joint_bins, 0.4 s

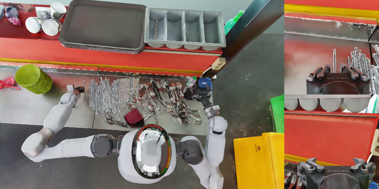R joints -104 57 71 134 41 -33 -23, 425 -339 280, 93 26 -25, 28 -96 3, 102. L joints 151 -11 -85 -101 -94 24 -13, 449 556 51, 61 9 -79, 14 -99 0, 25. Camera 15 37 1315, 30 1 -95, 5 -100 1

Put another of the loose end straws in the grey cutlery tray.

128 128 128 128 128 128 128 255 128 132 130 131 126 125 128 63
